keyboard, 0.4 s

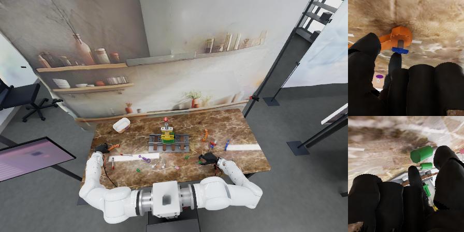R 208 1234 464, -85 45 -27, 30 0 -95, 32, tips 5 -119 209, 13 -165 193, -24 -127 100, -12 -128 91, 9 -120 81. L -649 1238 584, 36 87 33, -67 0 74, 27, tips -24 125 203, -13 155 194, -28 125 101, -16 123 93, 2 118 87. Camera 1262, -2 79 62, 100 2 0

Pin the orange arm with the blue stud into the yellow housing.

R> a5 f8 s1 z3 L> d2 f10 w2 z2
